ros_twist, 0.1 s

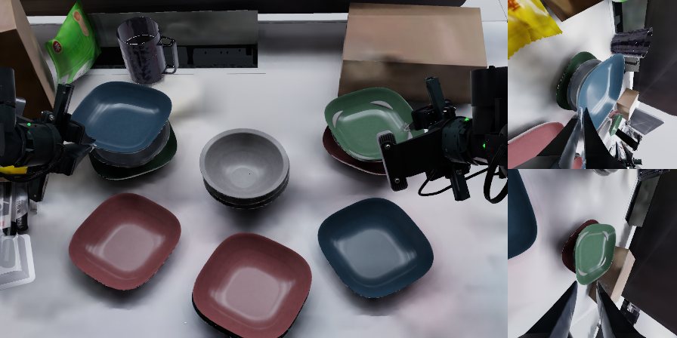R 499 -239 113, 65 28 -71, 65 27 71, 30. L 522 244 99, 60 -37 -71, 61 -36 71, 6. Camera 7 0 708, 60 0 -80, -3 -100 -2

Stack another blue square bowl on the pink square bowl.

right_twist: {linear: {x: 0.000, y: 0.000, z: 0.000}, angular: {x: 0.00, y: 0.00, z: 0.00}}
right_gripper: {position: 0.030}
left_twist: {linear: {x: 0.000, y: 0.000, z: 0.000}, angular: {x: 0.00, y: 0.00, z: 0.00}}
left_gripper: {position: 0.000}
